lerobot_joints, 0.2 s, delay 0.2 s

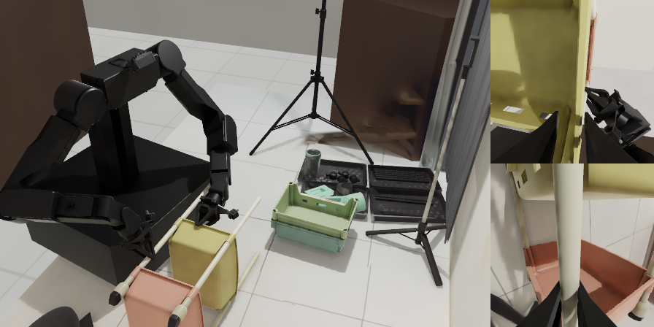R joints 2 53 20 -113 12 48 35, 436 -304 296, 52 10 -85, 84 10 53, 14. L joints 31 -17 -70 75 122 -7 -26, 484 -109 299, 13 -98 -18, 3 -18 98, 28. Torso joints 312. Base. Camera 1262 -1081 1403, -43 70 -56, 85 52 0
{"right_j1.pos": 2.4, "right_j2.pos": 53.3, "right_j3.pos": 20.5, "right_j4.pos": -113.2, "right_j5.pos": 12.0, "right_j6.pos": 48.2, "right_j7.pos": 34.6, "right_grip.pos": 14, "left_j1.pos": 30.6, "left_j2.pos": -17.4, "left_j3.pos": -70.4, "left_j4.pos": 74.5, "left_j5.pos": 121.6, "left_j6.pos": -7.5, "left_j7.pos": -26.3, "left_grip.pos": 28, "t1.pos": 312.2, "forward.pos": 0.0, "left.pos": 0.0, "turn_left.pos": 0.0}

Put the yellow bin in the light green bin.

{"right_j1.pos": 2.0, "right_j2.pos": 53.4, "right_j3.pos": 20.7, "right_j4.pos": -112.5, "right_j5.pos": 11.4, "right_j6.pos": 49.3, "right_j7.pos": 35.7, "right_grip.pos": 0, "left_j1.pos": 28.5, "left_j2.pos": -14.3, "left_j3.pos": -65.8, "left_j4.pos": 73.5, "left_j5.pos": 117.8, "left_j6.pos": -5.2, "left_j7.pos": -28.6, "left_grip.pos": 24, "t1.pos": 312.2, "forward.pos": -0.1, "left.pos": 0.0, "turn_left.pos": 0.0}
